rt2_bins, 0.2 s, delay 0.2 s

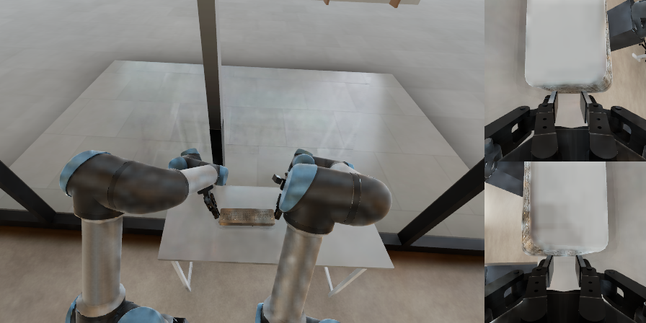R 470 -151 95, -63 34 -70, 75 3 -66, 28. L 456 121 94, -62 -45 -65, -71 -3 70, 28. Camera -68 2 1003, 68 2 -73, 5 -100 3

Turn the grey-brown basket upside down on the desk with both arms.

0 123 128 127 129 101 128 173 122 129 127 130 99 128 171
